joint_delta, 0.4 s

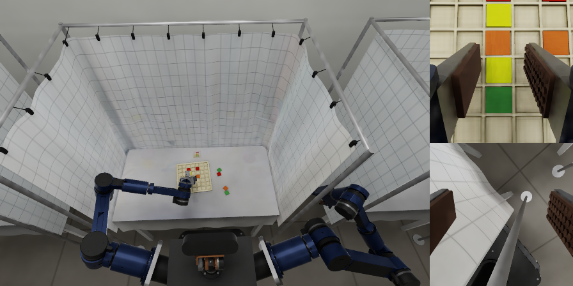R joints 63 -45 -148 -64 -126 -92, 234 -501 303, 28 1 -96, -64 -74 -20, 63. L joints 9 68 -101 -50 78 -107, 473 130 50, 50 4 -87, 8 -100 1, 32. Camera -118 -6 1337, 55 -2 -83, -4 -100 0

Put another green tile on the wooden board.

R500500500500500500501 L440513543399485618501
